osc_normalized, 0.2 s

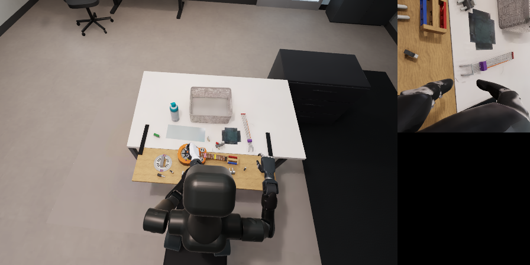R 426 -321 175, 61 33 -72, 77 -6 63, 28, tips -17 94 167, -16 146 178, -33 104 137, -39 104 115, -53 104 115. L 477 126 71, 11 48 -87, 95 -32 -6, 17, tips 42 111 147, 41 158 145, 50 116 106, 63 116 91, 86 113 82. Camera -88 29 1286, 52 3 -86, 8 -100 2

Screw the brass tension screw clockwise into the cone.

[0.000, 0.000, 0.000, 0.000, 0.000, 0.000, 0.01, 0.000, 0.000, 0.000, 0.000, 0.000, 0.000, 0.000, 0.000, 0.000, 0.000, 0.000, 0.000, 0.000, 0.000, 0.000, 0.002, 0.001, 0.002, 0.009, 0.000, -0.213, 1.00, 0.000, 0.000, 0.000, 0.000, 0.000, 0.000, 0.000, 0.000, 0.000, 0.000, 0.000, 0.000, 0.000, 0.000, 0.000]
